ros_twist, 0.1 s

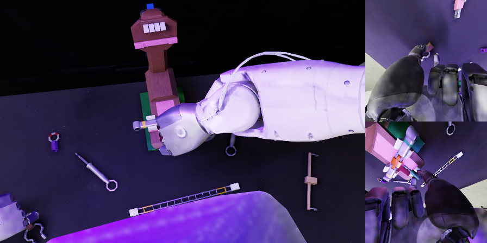R 421 -12 167, 35 4 -93, 3 -100 -4, 9, tips -43 -83 191, -42 -102 195, -27 -77 97, -7 -80 92, 12 -87 82. L 312 388 42, 21 16 -96, 60 -80 0, 29, tips -48 73 189, -45 115 195, -27 81 96, -7 82 90, 12 88 79. Camera 173 13 798, 42 -6 -91, -13 -99 0

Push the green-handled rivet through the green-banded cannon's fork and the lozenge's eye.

right_twist: {linear: {x: 0.004, y: 0.001, z: -0.019}, angular: {x: 0.00, y: 0.00, z: 0.00}}
right_gripper: {position: 0.000}
right_thumb: {thumb_x: 0.000, thumb_y: 0.000, thumb_z: 0.000}
right_index: {index_x: 0.000, index_y: 0.000, index_z: 0.000}
right_middle: {middle_x: 0.000, middle_y: 0.000, middle_z: 0.000}
right_ring: {ring_x: 0.000, ring_y: 0.000, ring_z: 0.000}
right_little: {little_x: 0.000, little_y: 0.000, little_z: 0.000}
left_twist: {linear: {x: 0.000, y: 0.000, z: 0.000}, angular: {x: 0.00, y: 0.00, z: 0.00}}
left_gripper: {position: 0.032}
left_thumb: {thumb_x: 0.000, thumb_y: 0.000, thumb_z: 0.000}
left_index: {index_x: 0.000, index_y: 0.000, index_z: 0.000}
left_middle: {middle_x: 0.000, middle_y: 0.000, middle_z: 0.000}
left_ring: {ring_x: 0.000, ring_y: 0.000, ring_z: 0.000}
left_little: {little_x: 0.000, little_y: 0.000, little_z: 0.000}
